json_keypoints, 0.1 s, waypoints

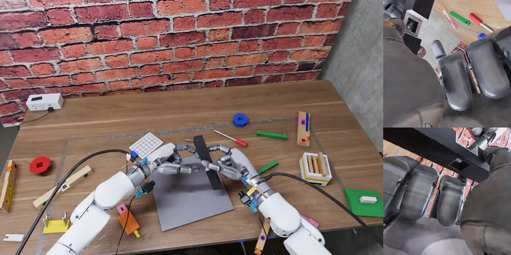R 487 -43 187, 24 96 -10, -93 26 26, 24, tips -56 -149 229, -54 -181 230, -26 -147 132, -5 -150 127, 11 -158 120. L 486 -17 165, -31 -85 -43, 95 -23 -23, 42, tips -75 143 218, -76 195 218, -34 149 120, -14 153 120, 4 157 115. Camera 41 66 873, 64 -10 -76, -15 -99 0
{"right": {"points": [458.1, -158.4, 200.0, 507.6, -48.4, 181.6, 466.5, -36.8, 193.2], "thumb": [-55.8, -149.0, 229.4], "index": [-54.0, -181.2, 230.0], "middle": [-26.2, -147.2, 132.4], "ring": [-5.1, -149.9, 127.1], "little": [11.4, -158.2, 120.4]}, "left": {"points": [523.3, 85.2, 215.6, 515.5, -24.0, 157.5, 456.8, -9.7, 171.7], "thumb": [-75.4, 143.0, 217.8], "index": [-75.6, 195.3, 218.1], "middle": [-33.8, 149.2, 119.5], "ring": [-14.3, 153.1, 119.5], "little": [3.8, 157.2, 114.6]}}

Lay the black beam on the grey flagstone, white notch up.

{"right": {"points": [458.7, -150.5, 200.4, 497.2, -37.0, 188.7, 478.5, -31.9, 193.8]}, "left": {"points": [523.7, 84.6, 216.5, 515.0, -24.5, 158.5, 457.3, -10.2, 172.5]}}
